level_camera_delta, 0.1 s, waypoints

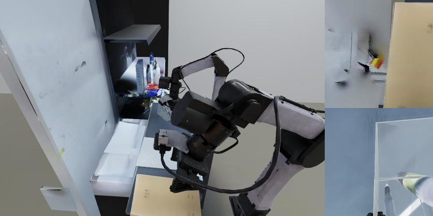R 64 587 991, -7 100 6, -49 -9 87, 4. L 32 372 305, -49 87 4, 6 -1 100, 94. Camera 680, 0 51 86, 100 0 0

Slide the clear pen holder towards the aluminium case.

R503500494499493503496
